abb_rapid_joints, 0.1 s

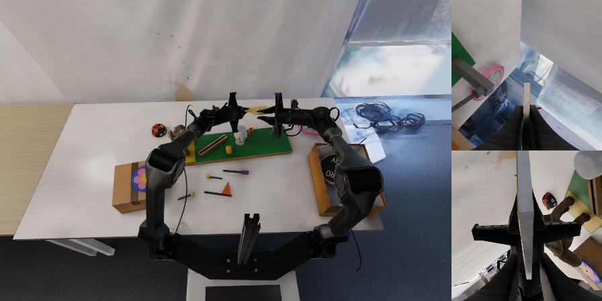R joints 7 96 -75 75 52 27, 411 -85 290, 45 80 -39, -60 -5 -80, 18. L joints -27 117 -92 -80 23 -31, 498 -30 224, 60 -70 -39, 59 5 80, 5. Camera -196 46 966, 55 1 -84, 0 -100 -1
T_ROB_R: MoveAbsJ [6.9,96.2,-75.2,74.7,52.3,27.5], vmax, fine, tool0;
T_ROB_R: g_MoveTo 18.1;
T_ROB_L: MoveAbsJ [-27.0,116.5,-92.4,-80.2,22.8,-30.5], vmax, fine, tool0;
T_ROB_L: g_MoveTo 4.5;

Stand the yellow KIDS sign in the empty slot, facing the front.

T_ROB_R: MoveAbsJ [5.5,94.8,-74.5,74.5,53.9,27.3], vmax, fine, tool0;
T_ROB_R: g_MoveTo 19.0;
T_ROB_L: MoveAbsJ [-27.0,116.3,-92.3,-80.3,23.3,-30.5], vmax, fine, tool0;
T_ROB_L: g_MoveTo 0.0;
